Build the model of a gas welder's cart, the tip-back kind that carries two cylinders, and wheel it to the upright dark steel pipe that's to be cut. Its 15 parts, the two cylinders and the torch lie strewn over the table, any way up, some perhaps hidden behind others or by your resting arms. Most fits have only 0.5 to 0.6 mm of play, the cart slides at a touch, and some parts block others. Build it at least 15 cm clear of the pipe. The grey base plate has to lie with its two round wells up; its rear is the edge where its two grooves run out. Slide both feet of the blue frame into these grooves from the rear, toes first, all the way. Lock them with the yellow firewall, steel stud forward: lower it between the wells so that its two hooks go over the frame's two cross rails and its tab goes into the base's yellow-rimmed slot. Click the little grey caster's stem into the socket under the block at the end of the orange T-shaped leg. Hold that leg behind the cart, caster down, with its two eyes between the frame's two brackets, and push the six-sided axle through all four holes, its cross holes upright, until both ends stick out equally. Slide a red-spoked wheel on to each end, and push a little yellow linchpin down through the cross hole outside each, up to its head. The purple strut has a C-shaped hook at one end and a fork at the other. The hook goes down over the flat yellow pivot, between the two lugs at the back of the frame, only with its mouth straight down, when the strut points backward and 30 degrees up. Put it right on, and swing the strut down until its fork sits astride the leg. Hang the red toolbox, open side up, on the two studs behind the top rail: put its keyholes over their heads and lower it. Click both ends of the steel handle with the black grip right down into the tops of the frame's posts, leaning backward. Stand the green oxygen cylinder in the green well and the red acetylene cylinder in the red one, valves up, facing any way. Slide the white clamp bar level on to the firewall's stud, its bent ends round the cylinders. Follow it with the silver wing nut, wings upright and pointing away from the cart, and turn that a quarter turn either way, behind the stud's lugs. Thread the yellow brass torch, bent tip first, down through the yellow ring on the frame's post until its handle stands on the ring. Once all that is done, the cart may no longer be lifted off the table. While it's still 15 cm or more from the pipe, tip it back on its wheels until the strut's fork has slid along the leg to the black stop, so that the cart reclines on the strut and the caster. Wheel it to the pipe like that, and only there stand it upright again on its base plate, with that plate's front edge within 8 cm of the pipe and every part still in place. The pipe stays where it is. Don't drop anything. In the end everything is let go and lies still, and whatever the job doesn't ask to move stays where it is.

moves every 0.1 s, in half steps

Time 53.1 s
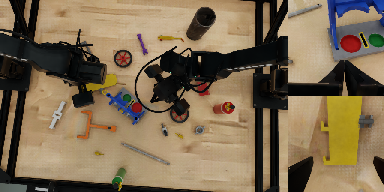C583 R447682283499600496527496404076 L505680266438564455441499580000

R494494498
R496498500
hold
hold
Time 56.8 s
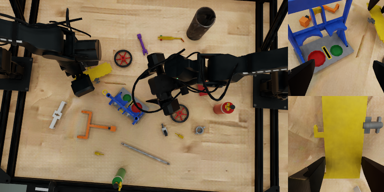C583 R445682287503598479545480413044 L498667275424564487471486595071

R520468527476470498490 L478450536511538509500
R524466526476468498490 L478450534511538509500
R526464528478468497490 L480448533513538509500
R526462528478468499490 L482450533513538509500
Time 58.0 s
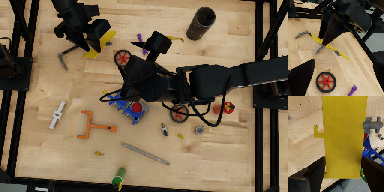C583 R461659306532576444584449480044 L486636296435542563552463577071

R526456526474472500490 L484456529513538507500
R526454524472472500490 L486452529513538507500
R526452524472474500490 L486452527513538509500
R528452522470474502490 L486454531513536511500
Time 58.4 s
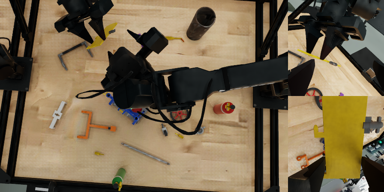C583 R466650311544565438586449506044 L482627301452532582572460557071

R528452522470474502490 L486458533511532509500
R530450522470474500490 L484480535506518506500
R531450520472476500490 L484500533502506502500
R521466513482486501490 L489508521
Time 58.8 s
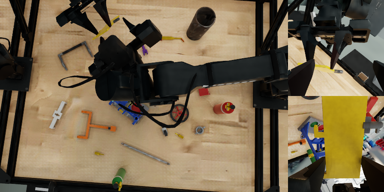C583 R471641315554553435583453530044 L480624308461527588579461547071

R519472509486490501490 L497506508
R519472509486490501490
R521472509486490501490
R517476507490490501490
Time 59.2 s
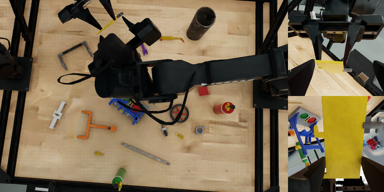C583 R475637317558548434581457540044 L479624309461527588579461547071

R510484505494494498490
R508486503494496500490
R510488501496498500490
R508490503496496500490
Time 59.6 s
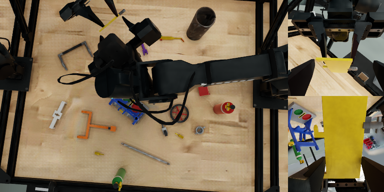C583 R477635318560546434580459544044 L479624309461527588579461547071

R506490502
R506492502496498500490
R506490502
R506490502496496500490
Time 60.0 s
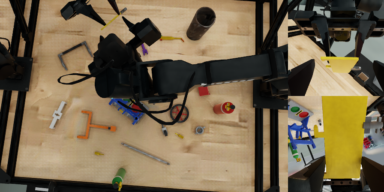C583 R478633318561545434579460546044 L479624309461527588579461547071

R504494502
R502496500
hold
hold
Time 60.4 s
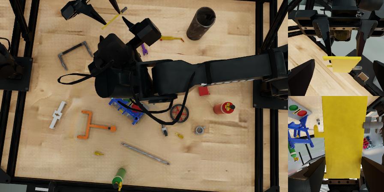C583 R479632318562544435579461548044 L479624309461527588579461547071

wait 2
L495504508
L491506521
L491506521
L493506517
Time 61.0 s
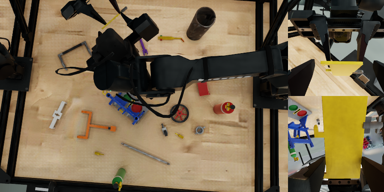C583 R479632318562544435579461548044 L478625312461527588579461547071

L495506508
L495506508
L495504508502500502500
L495504508
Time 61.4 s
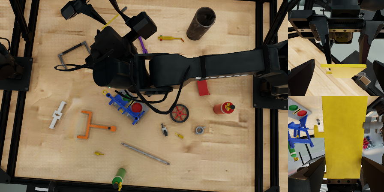C583 R479632318562544435579461548044 L477626313460526588579461547071

L497504510
L497504508
L497506508
L498504504500500498460
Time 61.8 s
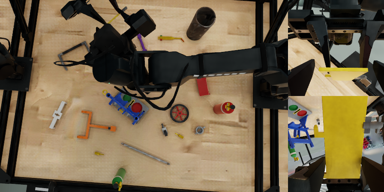C583 R479632318562544435579461548044 L476626315460526588579461547065

L498502500500500500460
L500500500500500500460
L500502500500500500460
L500502500500500500460
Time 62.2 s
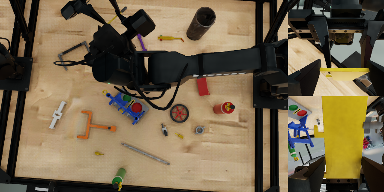C583 R479632318562544435579461548044 L476626315460526588579461547056

L500502500500500500460
hold
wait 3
R502500500502500500514
R500502500500500500514
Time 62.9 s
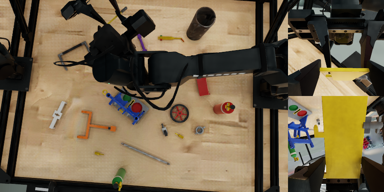C583 R479632318562544435579461548050 L476626315460526588579461547056

R500500500500500500512
hold
hold
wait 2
R489492511
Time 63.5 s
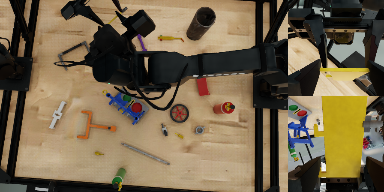C583 R479632318562544435579461548057 L476627315460526588579461547056

R476484524
R471488522506504496500
R473496510513508491500
R483510485521510483500
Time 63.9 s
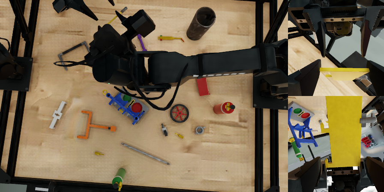C583 R473630321561545435578454542057 L476626315460526588579461547056

R490522469525512480500
R495530460527512478500 L513510487494496500490
R495528460529512478500 L524522472486492501490
R494526464525510480500 L523534454478488501490
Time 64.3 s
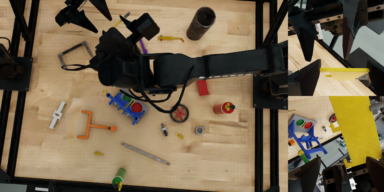C583 R472635314563548439573437526057 L479629312457531585578464552056

R494522468523510482500 L518540443476488502490
R494520476519508487500 L514538445478490499490
R494518476519508487500 L512536445478490499490
R494518474519508485500 L512534439476490500490
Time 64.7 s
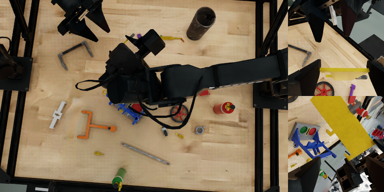C583 R471639308564549441567427512057 L482637300452544576574473562056

R494520472517508485500 L514534439476490500490
R496520472517508485500 L514534439474490500490
R496520472519508485500 L516534437474490500490
R494518474519508487500 L514532439474492500490
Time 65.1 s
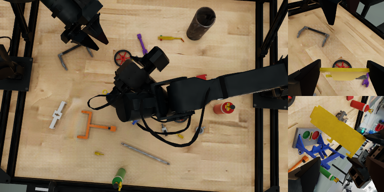C583 R470642302566550444559419498057 L485644288448557564569485570056

R494518474519508487500 L514532437476492498490
R496518474519508485500 L516532435476492496490
R496518474519508487500 L516530439476492496490
R497510484511504491500 L510518463484496499490
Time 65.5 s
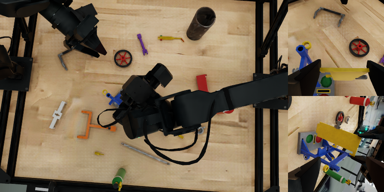C583 R469646297567550446551415485057 L488650276446567551566495575056

R497512484511504491500 L502512472490498501490
R499514480513506489500 L498512470492498501490
R497516478513506489500 L496512468492498499490
R497512482511506491500 L496512474492498499490
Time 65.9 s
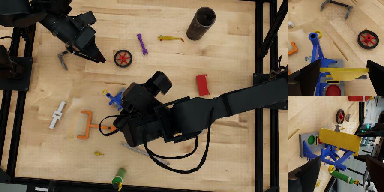C583 R469648293569550448544414476057 L488652271446570547565499576056

R497508490506504496500 L499506486
R499506490506502496500 L495506488
R499506488508502493500 L493504490
R499508488508502493500 L493504490
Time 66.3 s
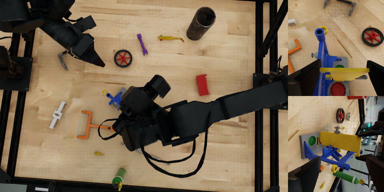C583 R468649291570550449540413470057 L487653268446571545564500577056

R497506492506502496500 L493502492
R498506494506502496500 L493504492
R499506492506502496500 L494504494
R499506492506502496500 L494502494
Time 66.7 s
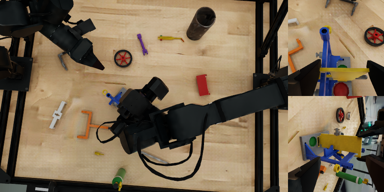C583 R468650290570550449537413467057 L486654267446571545564500577056

R500506494 L496502496
R498502496
hold
hold
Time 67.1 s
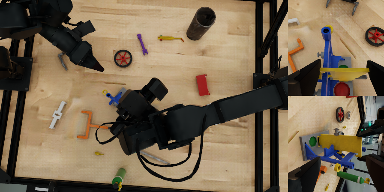C583 R468651289571550450536414465057 L485654267446571546564500576056

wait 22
L498502498
L496504494
L498502494
hold
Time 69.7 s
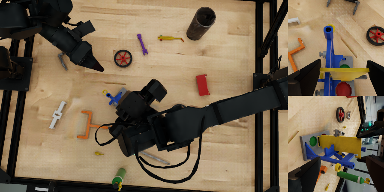C583 R468651289571550450536414465057 L485655266446571545564500576056

L500500500
L500504500
L500508500
L500510500
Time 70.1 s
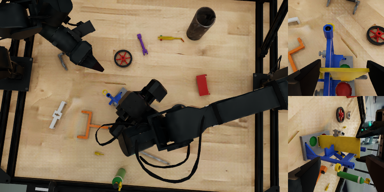C583 R468651289571550450536414465057 L485656266446571546565500576056

L500508500
L500508500
L500510498
L500508498
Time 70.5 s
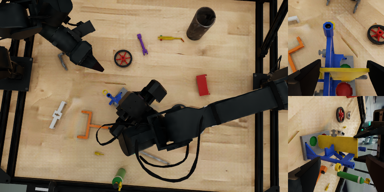C583 R468651289571550450536414465057 L485657266446571546565500576056

hold
hold
hold
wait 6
R495508482508508505471 L500502500500500502514
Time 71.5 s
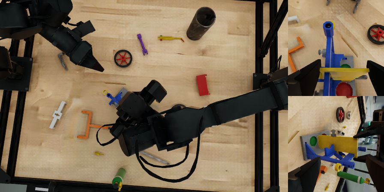C583 R468651288570551450537414464051 L485657266446570546565500576056

R487514461519516509471 L498502500500500502513
R483518449525522512482 L500502502500500500511
R481518451527522512500 L500496500
R483518453527522512500
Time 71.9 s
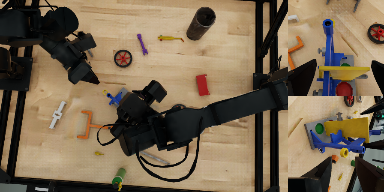C583 R465654280560563450537423448028 L485658266446571546564500576067

R483520453527522514500 L498496500
R483520453527522514500 L511484489
R481520455527522514500 L525470480
R483518459525520512500 L537452481502504500469
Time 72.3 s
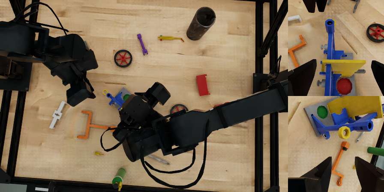C583 R461658270543578455533440427028 L488654263446570546565500576062

R485516463521518511500 L545446487506506500469
R488514471517516509500 L542452493506506500480
R490512473517516509500 L543480477500512502500
R490512473517516509500 L547504459496520504500
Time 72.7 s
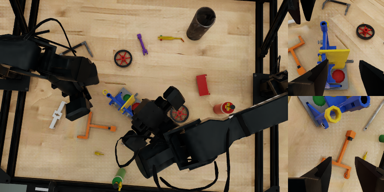C583 R458661263533586461527452417028 L496646259448569551570500572037

R490512471517516509500 L549510451496522506500
R490514475517516507500 L539524451494520504500
R492514474517516507500 L531540450490516501500
R492512474515516507500 L527548448488516501500
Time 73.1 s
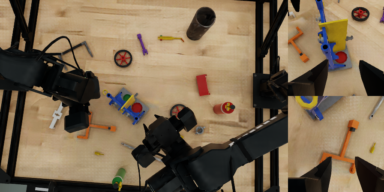C583 R456664258523592468519463409028 L504652249453570554579505562037

R495508482510510505500 L520532465492512501500
R495508484510510505500 L520534469496512498500
R497510480515512507500 L526544464494514496500
R494514476517516507500 L531554454492516499500
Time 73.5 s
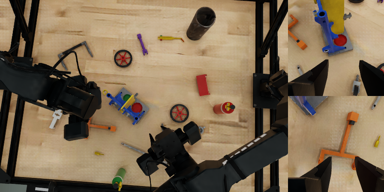C583 R455666254517595474513472405028 L509660242459573555584507554037

R497508484510512505500 L522538468494510498500
R497510486510510505500 L522538472498512496500
R499512482513512507500 L530548474498516494500
R499514478517516507500 L538556467498518494500
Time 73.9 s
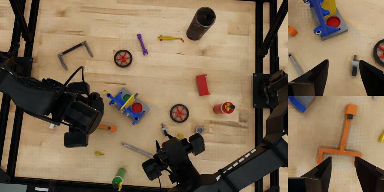C583 R454668250510598481505481402028 L515668235466575557589506545037

R499508486510512505500 L527540478498512494500
R501514486513514507500 L525538486501512492500
R505518482517516509500 L526544492503514490500
R505518480517516509500 L526544492501514492500
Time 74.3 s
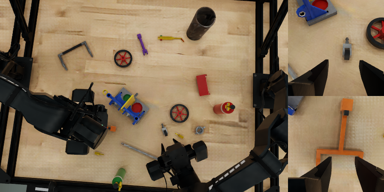C583 R455672247503599490496491401028 L520677232475576560593502536037

R509520485515514507500 L512532503500508496500
R511524489513512509500 L501522512
R511522491513512507500 L495518516
R508518493510508505500 L497512512
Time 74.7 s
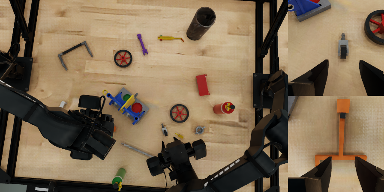C583 R457676245497600499488499401028 L520681234478576560594501534037

R506514498504504502500 L498506506
R502512500
R500512500
R500512500
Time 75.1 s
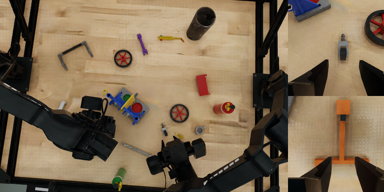C583 R457678245497600500487500401028 L520682235478576560594501534037

R500512498
R500510500
R500510500
R498506500
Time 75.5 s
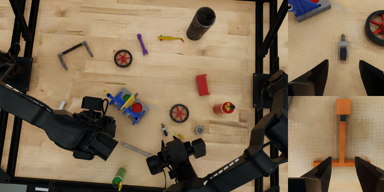C583 R457680245497600500487500401028 L520682235477576561594501534037

hold
hold
hold
R500514498
R500526500
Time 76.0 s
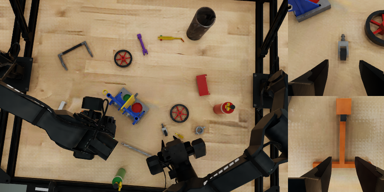C583 R457682245497600500487500401028 L520682235477576561594501534037

R498530500
R498526500
R500516500
R500514500
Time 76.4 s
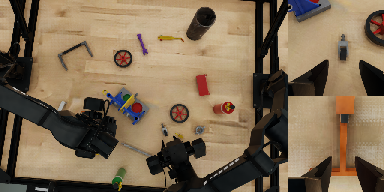C583 R456686245497600500486500401028 L520682235477576561594501534037

R500512500
R500512500
R500510500
R500512500
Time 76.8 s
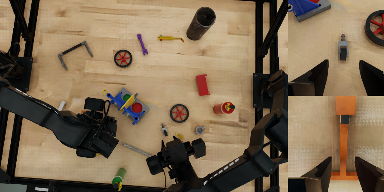C583 R457688245497600500486500401028 L520682235477576560594501534037

R498512500
R500508500
R500504500500500502472
R500502500500500502472
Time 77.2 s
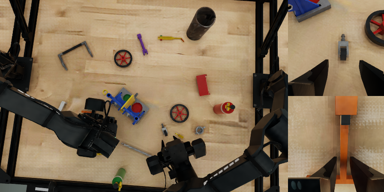C583 R456690245497600501486500401012 L520682235477576560594501534037

R500500500500500500485
R500500500500500500494
R500500500500500500494
R500500500500500500494
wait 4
R496484498500506500494
R492466499500510500493
